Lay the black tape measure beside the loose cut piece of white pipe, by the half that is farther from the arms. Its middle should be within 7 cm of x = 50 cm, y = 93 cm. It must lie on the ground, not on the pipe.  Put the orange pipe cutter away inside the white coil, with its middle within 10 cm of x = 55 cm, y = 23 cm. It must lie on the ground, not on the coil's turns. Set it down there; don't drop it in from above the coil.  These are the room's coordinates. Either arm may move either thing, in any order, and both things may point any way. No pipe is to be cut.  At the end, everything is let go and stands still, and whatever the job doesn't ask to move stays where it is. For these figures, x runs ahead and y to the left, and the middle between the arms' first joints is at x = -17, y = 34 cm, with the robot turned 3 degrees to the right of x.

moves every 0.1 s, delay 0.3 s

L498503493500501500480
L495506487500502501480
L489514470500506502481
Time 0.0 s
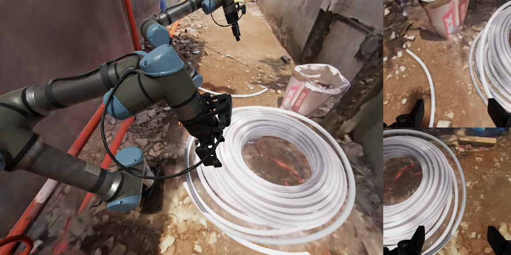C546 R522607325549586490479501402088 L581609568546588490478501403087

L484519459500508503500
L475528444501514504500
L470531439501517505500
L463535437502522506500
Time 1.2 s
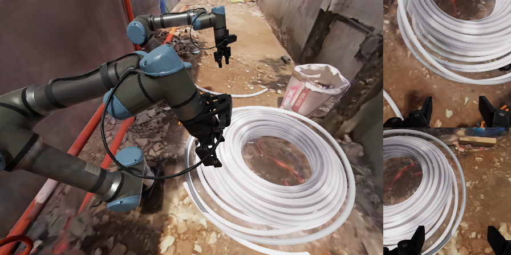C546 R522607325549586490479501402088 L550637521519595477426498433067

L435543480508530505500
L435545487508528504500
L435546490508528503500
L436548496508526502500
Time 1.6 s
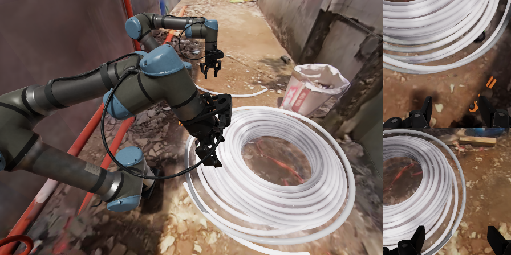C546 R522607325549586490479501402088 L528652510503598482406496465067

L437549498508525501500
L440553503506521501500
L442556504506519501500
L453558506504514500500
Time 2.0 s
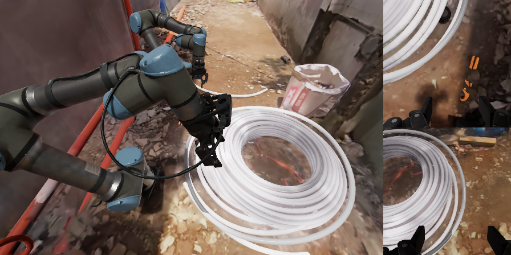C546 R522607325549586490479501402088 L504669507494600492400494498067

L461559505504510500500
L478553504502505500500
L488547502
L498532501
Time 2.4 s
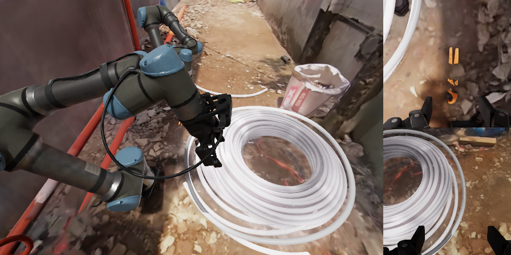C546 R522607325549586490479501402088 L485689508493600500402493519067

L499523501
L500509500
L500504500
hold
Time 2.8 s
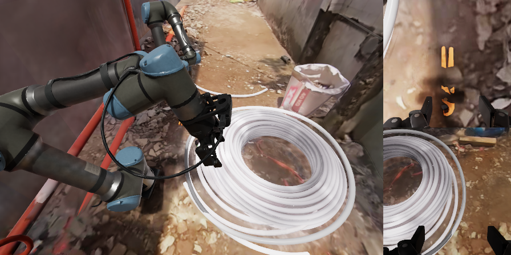C546 R522607325549586490479501402088 L481704509493600502403493522067

hold
L500506499
L500512499499500499500
L500528500499500497500
L501538500499500496500
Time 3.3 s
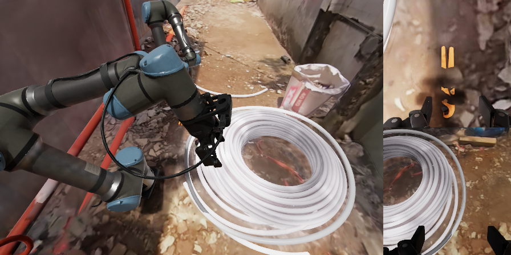C546 R522607325549586490479501402088 L481706509493600502403492522067

L501546500500500496500
L501546500499500496500
L500540501500500497500
L500533501
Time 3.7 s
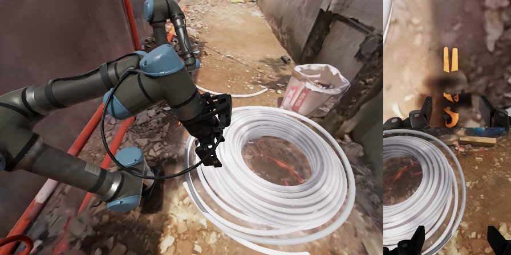C546 R522607325549586490479501402088 L481714508496600501403496522067

L500521500
L500515501
L500507501
L500503501
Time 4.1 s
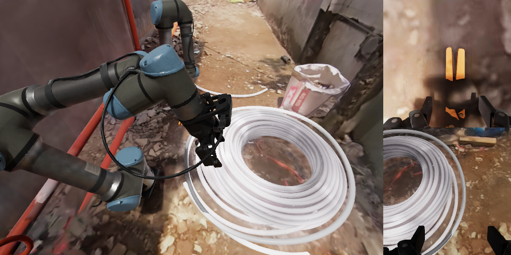C546 R522607325549586490479501402088 L481730508500600501402500522067

hold
hold
L500504500
L499508501
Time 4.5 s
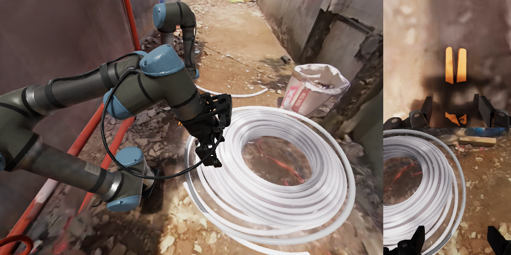C546 R522607325549586490479501402088 L481732508500600501403499522067

L499511501
L499511501
L500511500500499500500
L500511500
L500510501
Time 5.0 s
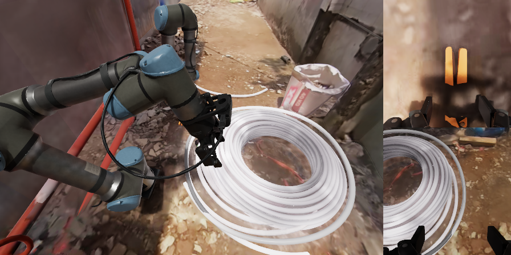C546 R522607325549586490479501402088 L481735508500600501402499522067

L499510501
L499506501500500500460
L500503500500500500460
L500500500500500500460
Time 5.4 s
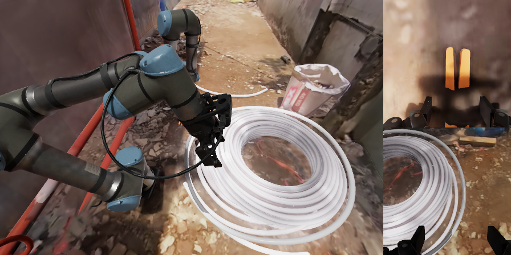C546 R522607325549586490479501402088 L481739508500600501402500521067

L500499500500500500476
L500499500500500500491
L500499500500500500491
L500500500500500500491
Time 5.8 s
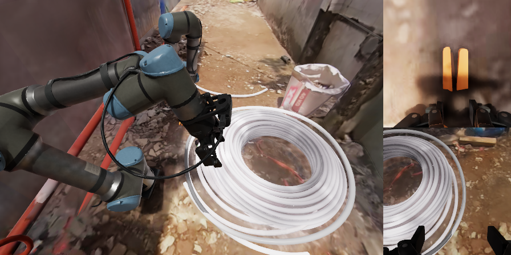C546 R522607325549586490479501402088 L481740508500600501402500521035

hold
L500492500
L500484500
L500464499
L500451499
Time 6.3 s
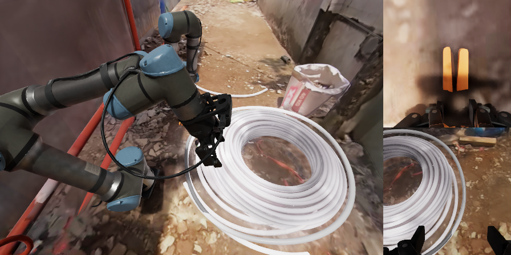C546 R522607325549586490479501402088 L481739509500600501402499521035

L501432498
L501425499
L505419495
L510420492499501500490
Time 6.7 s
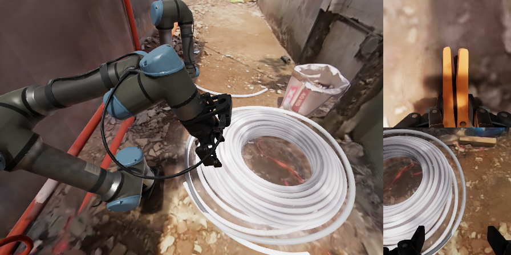C546 R522607325549586490479501402088 L481726509499600501402499521035

L523427483499504500490
L533433476499508500490
L548451465500511500490
L556464460500512500490
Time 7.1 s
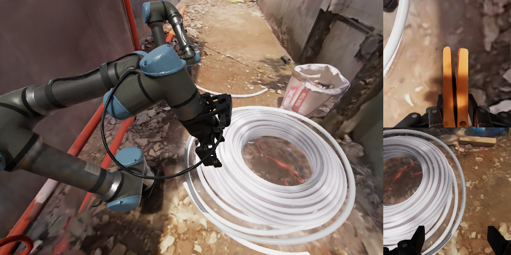C546 R522607325549586490479501402088 L483698507499600501402499522035

L563484455500514500490
L565491454500515499490
L566499453500517500490
L566499453500517500490
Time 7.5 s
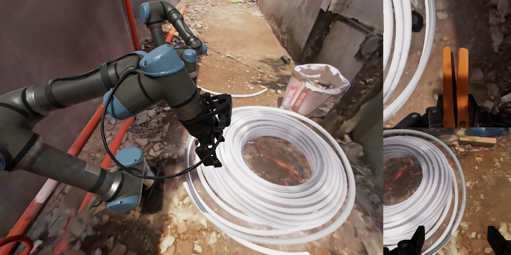C546 R522607325549586490479501402088 L500681495499600500406499535035

L566500453500518500490
L566499453500519500490
L566500453500520500490
L566500453500520500490
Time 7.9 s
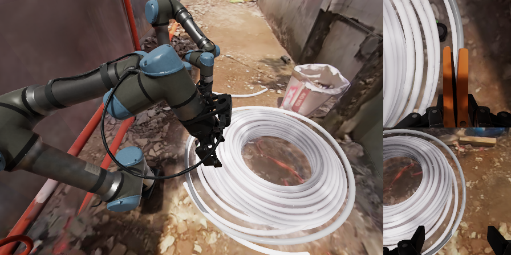C546 R522607325549586490479501402088 L524680478500600500416499554035

L565500453500520500490
L566499453500521500490
L566500454500521500490
L565500454500520500490
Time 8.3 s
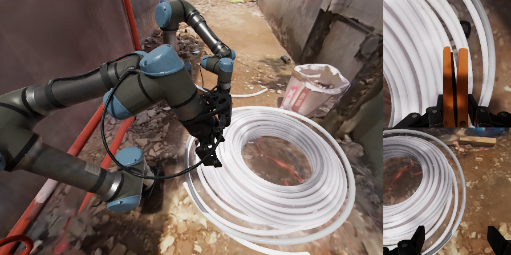C546 R522607325549586490479501402088 L548680461500600500431500573035

L565501454500519500490
L565500453500519500490
L566501453500519500490
L566500454500518500490
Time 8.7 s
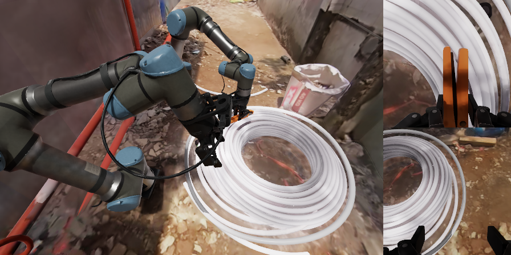C546 R522607325549586490479501402088 L572680444500600500452500588035

L565507454500516500490
L564512455500515500490
L558529458500514500490
L553541463500513500490
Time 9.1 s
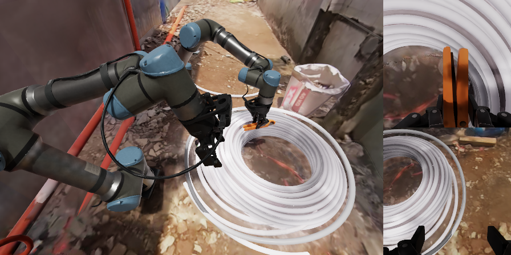C546 R522607325549586490479501402088 L596680427500600500474500596035

L539561473501510501490
L529569480501507500490
L514578491500504500490
L508578495
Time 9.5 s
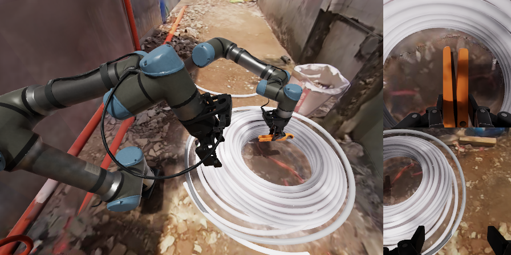C546 R522607325549586490479501402088 L616691413500600500491500600035

L501576500
L501572500
L500560501
L501551500
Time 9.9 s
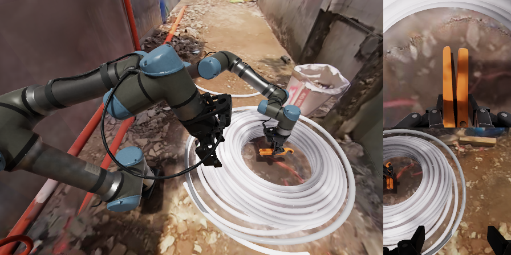C546 R522607325549586490479501402088 L621715409500600500496500600035

L500534500
L500524501
L501509500
L500505500
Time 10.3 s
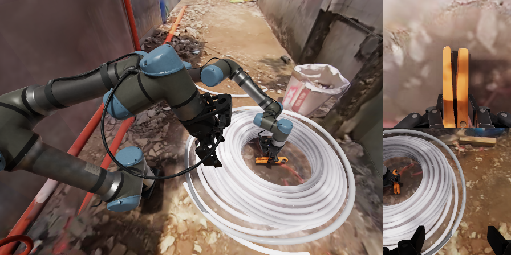C546 R522607325549586490479501402088 L622739409500600500496500600035

hold
hold
hold
L501501500
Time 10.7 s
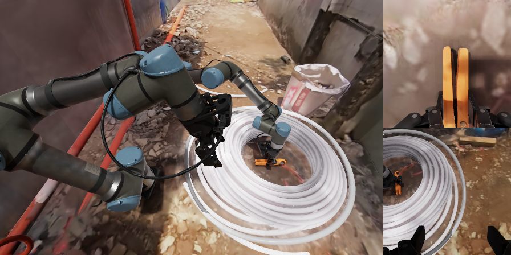C546 R522607325549586490479501402088 L622744409500600500496500600035

L501502500
L500502500
L500502501
L500502500
L500503500
L500503500
L500503500
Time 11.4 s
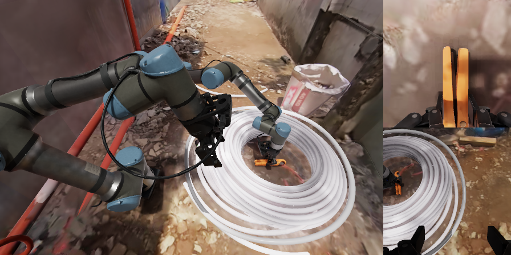C546 R522607325549586490479501402088 L622744409500600500496500600035

L500503500
L500503500
L500503500
L500503500
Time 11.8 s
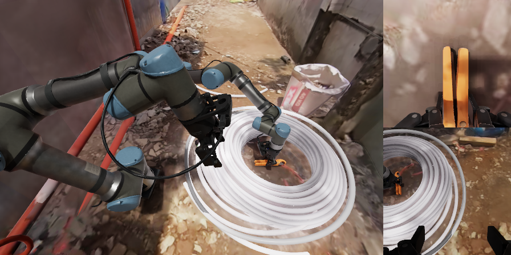C546 R522607325549586490479501402088 L622745409500600500496500600035

L500503500
L500503500
L500504500
L500500500
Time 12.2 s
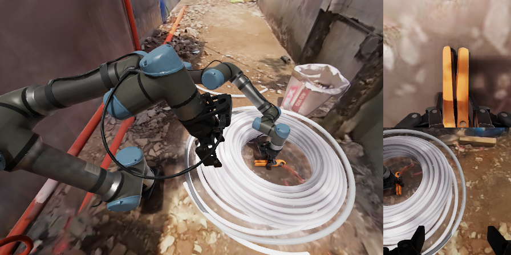C546 R522607325549586490479501402088 L622746409500600500496500600035

hold
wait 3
L500500500500500500540
L500500500500500500540
L500499500500500500540
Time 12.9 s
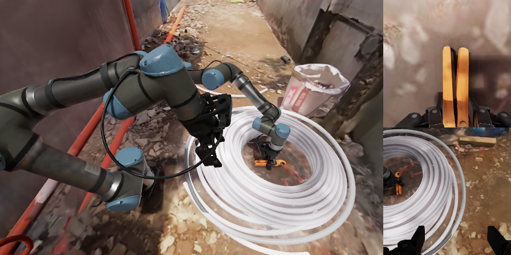C546 R522607325549586490479501402088 L622746409501600500496500600035

L500498500500500500540
L500492500500500500529
L500486500500500500516
L500469500
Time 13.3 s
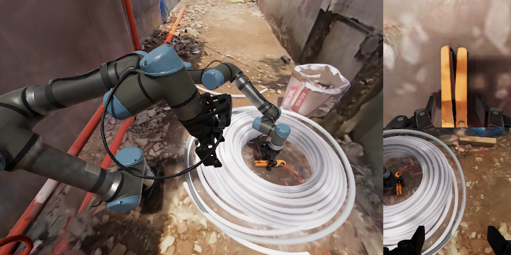C546 R522607325549586490479501402088 L622746409500600500496500600065

L499458501
L498440502
L497432504
L495425507
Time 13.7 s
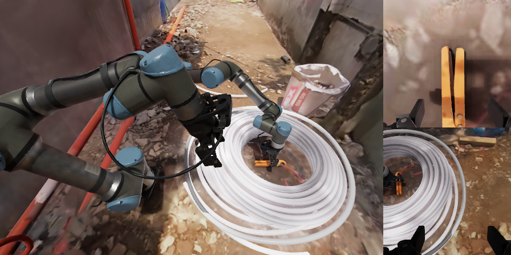C546 R522607325549586490479501402088 L622740409500600500496500600087

L493425509
L492431510
L492437510
L493450509
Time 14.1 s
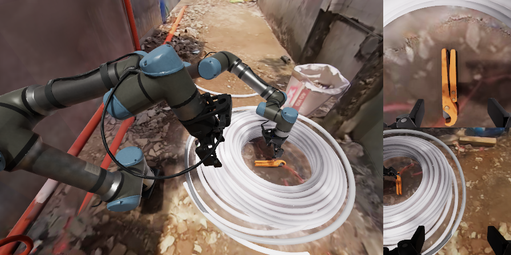C546 R522607325549586490479501402088 L620716411500600500496500600087

L493458509
L495472506
L497480505
L499491502
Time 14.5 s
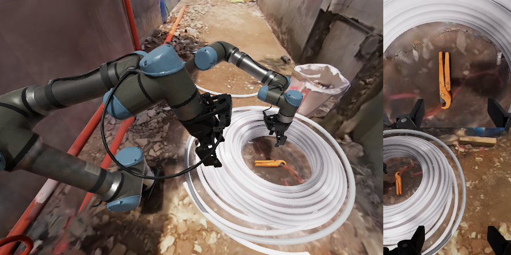C546 R522607325549586490479501402088 L617695414500600500496500600087

L500495501
hold
hold
hold
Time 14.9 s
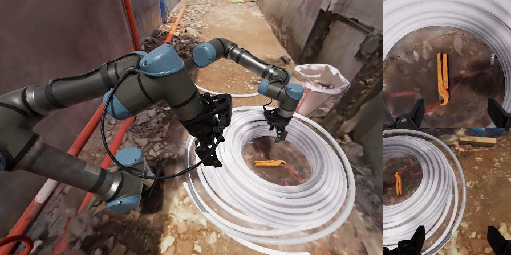C546 R522607325549586490479501402088 L616689415500600500496500600087

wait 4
L493499502
L485499504
L465498510500502500500
L450497513500503500500
L432495520500505500500
L426494521500506500500
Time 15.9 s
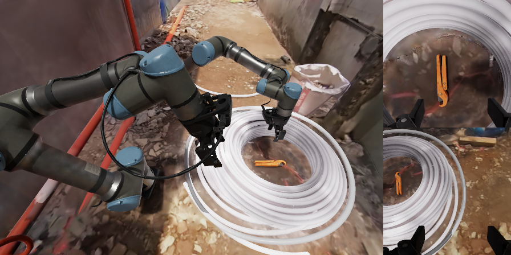C546 R522607325549586490479501402088 L613688417500600500496500600087

L420494523500508500500
L420494522500509500500
L420494523500509500500
L420494523500509500500
